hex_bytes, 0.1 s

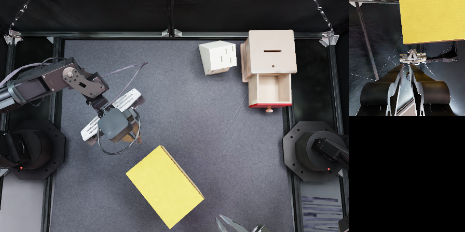R 123 657 -180, -66 0 75, -75 -8 -66, 7. L -85 579 23, 48 66 -58, 75 3 66, 0. Camera 857, 0 99 14, 100 0 0

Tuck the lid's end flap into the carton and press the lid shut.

800800800800800800E1D7FB802801800800800FFF
